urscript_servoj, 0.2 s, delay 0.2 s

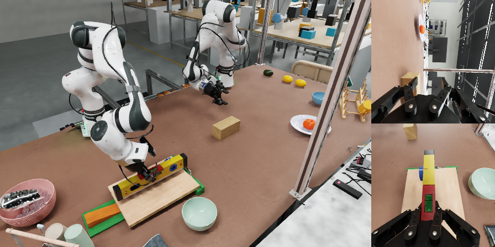R joints 19 28 -29 -114 52 122 -129, 583 -516 100, 1 47 -88, 100 -7 -2, 33. L joints -62 29 -16 -148 107 83 95, 341 183 144, 100 -2 1, -1 1 100, 73. Camera 1270 -850 857, -67 51 -55, 61 79 -1
servoj([0.3256, 0.4963, -0.5137, -1.9917, 0.8993, 2.1277, -2.2455]) # right
rq_move(161) # right
servoj([-1.0761, 0.4978, -0.2871, -2.5874, 1.8599, 1.4549, 1.6535]) # left
rq_move(48) # left

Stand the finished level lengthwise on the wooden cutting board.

servoj([0.3151, 0.5413, -0.5021, -1.9808, 0.9329, 2.1482, -2.2810]) # right
rq_move(254) # right
rq_move(49) # left
